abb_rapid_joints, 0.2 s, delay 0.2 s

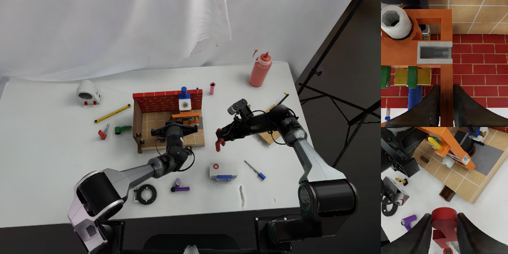R joints 6 95 -62 50 61 -55, 322 -124 186, 13 69 -71, 59 -63 -50, 25. L joints -52 111 -63 86 45 58, 396 47 146, 86 5 -50, -6 100 0, 11. Camera -7 -10 940, 42 0 -91, -3 -100 -1
T_ROB_R: MoveAbsJ [6.2,94.7,-62.5,50.3,61.4,-54.8], vmax, fine, tool0;
T_ROB_R: g_MoveTo 25.2;
T_ROB_L: MoveAbsJ [-51.7,110.7,-62.7,86.0,45.3,58.0], vmax, fine, tool0;
T_ROB_L: g_MoveTo 10.9;

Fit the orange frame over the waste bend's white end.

T_ROB_R: MoveAbsJ [6.2,98.6,-65.5,48.8,60.6,-39.1], vmax, fine, tool0;
T_ROB_R: g_MoveTo 0.0;
T_ROB_L: MoveAbsJ [-51.7,110.8,-62.6,86.1,45.3,57.6], vmax, fine, tool0;
T_ROB_L: g_MoveTo 0.0;
